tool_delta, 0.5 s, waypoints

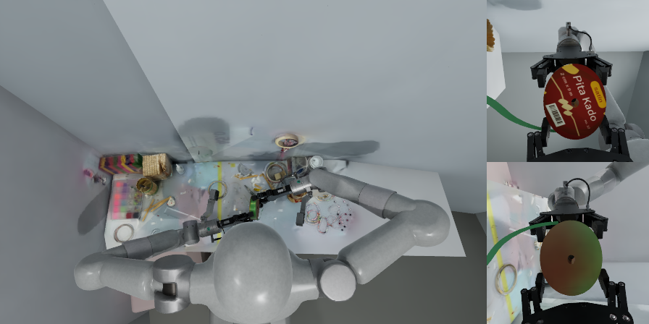R 46 1020 194, -93 25 -26, -26 -97 2, 70. L 22 1024 131, 94 -24 22, -26 -97 3, 64. Camera 1275, -1 95 32, 100 1 0

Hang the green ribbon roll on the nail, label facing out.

R500499430500499500501 L551494480502538504459
